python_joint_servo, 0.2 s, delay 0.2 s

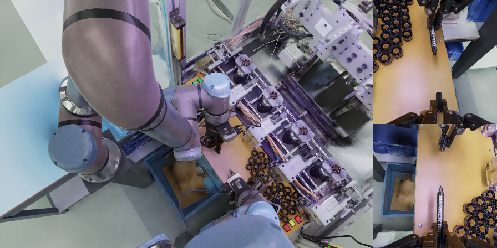R joints 83 -68 154 -187 -76 85, 355 -94 274, 21 21 -95, 98 -2 21, 10. L joints 61 -63 138 -168 -115 -112, 368 69 270, -16 -39 -91, -98 15 10, 10. Camera 175 -14 1178, 16 23 -96, 83 -56 0
right.servo_j([1.449, -1.185, 2.687, -3.272, -1.326, 1.485])
right.gripper.move(0.010)
left.servo_j([1.060, -1.100, 2.406, -2.940, -2.013, -1.951])
left.gripper.move(0.010)

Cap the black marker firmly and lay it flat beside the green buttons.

right.servo_j([1.485, -1.182, 2.691, -3.320, -1.334, 1.508])
right.gripper.move(0.000)
left.servo_j([1.137, -1.022, 2.393, -3.008, -2.194, -1.998])
left.gripper.move(0.000)
